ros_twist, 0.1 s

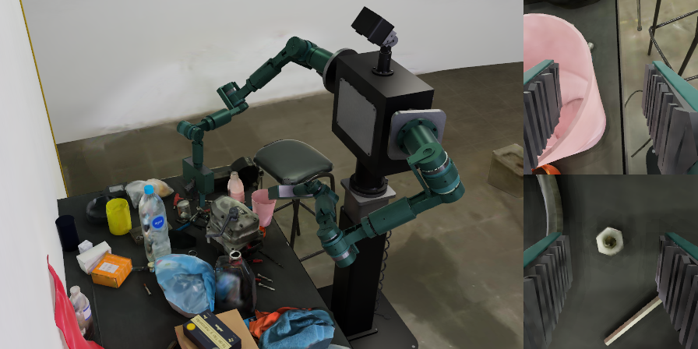R 493 -355 39, 6 2 -100, 34 -94 0, 40. L 226 -163 132, 10 -77 -63, -98 3 -19, 40. Camera 866 1413 1391, -28 -78 -56, -94 34 0

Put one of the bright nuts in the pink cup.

right_twist: {linear: {x: 0.001, y: 0.004, z: -0.057}, angular: {x: -0.03, y: -0.02, z: 0.02}}
right_gripper: {position: 0.029}
left_twist: {linear: {x: -0.015, y: 0.120, z: 0.082}, angular: {x: 0.00, y: 0.00, z: 0.00}}
left_gripper: {position: 0.040}
